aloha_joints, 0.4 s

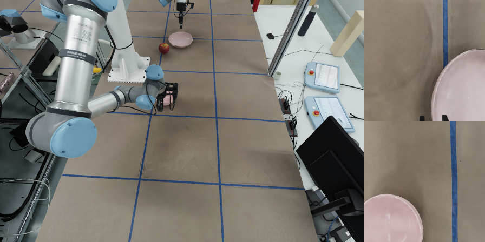R joints 28 -104 118 -49 112 75, 273 -379 89, 1 22 -97, -1 -97 -22, 87. L joints -42 -80 -99 -153 -128 -70, 341 453 67, 0 -38 -93, -1 -92 38, 25. Camera 426 -1123 1004, -3 56 -83, 100 5 0
[-0.737, -1.404, -1.724, -2.664, -2.236, -1.230, 0.28, 0.485, -1.821, 2.065, -0.860, 1.957, 1.315, 0.99]

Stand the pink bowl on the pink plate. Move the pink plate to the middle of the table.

[-0.737, -1.404, -1.724, -2.664, -2.236, -1.230, 0.28, 0.477, -1.825, 2.068, -0.851, 1.953, 1.326, 1.00]
